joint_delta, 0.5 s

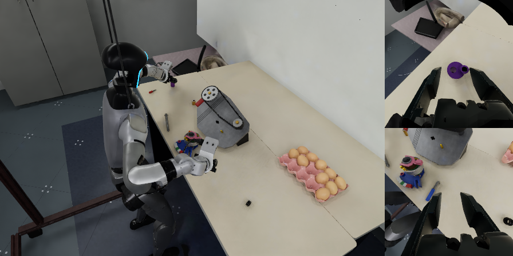R joints 25 -77 -34 -21 59 32 41, 239 -228 108, 55 55 -63, 69 -72 -3, 35. L joints -38 75 -36 39 -94 20 15, 318 451 46, 65 44 -62, 56 -83 1, 56. Camera -68 -805 863, 28 68 -67, 93 -38 0

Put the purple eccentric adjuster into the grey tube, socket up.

R500496495504496509488501 L498495502504507504496499
